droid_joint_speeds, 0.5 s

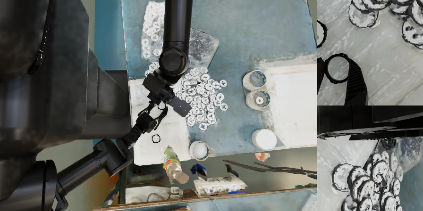R joints 29 -26 25 -105 2 3 17, 257 -47 15, 56 66 -50, 76 -65 0, 38. L joints -72 19 -110 -103 139 34 68, 247 -15 66, 0 0 -100, -63 -78 0, 35. Camera 245 -121 837, 0 9 -100, 100 0 0

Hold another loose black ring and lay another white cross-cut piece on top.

[0.00, 0.00, 0.00, 0.00, 0.00, 0.00, 0.00, 0.72, -0.02, -0.07, 0.05, 0.15, 0.03, 0.11, -0.03, 0.74]
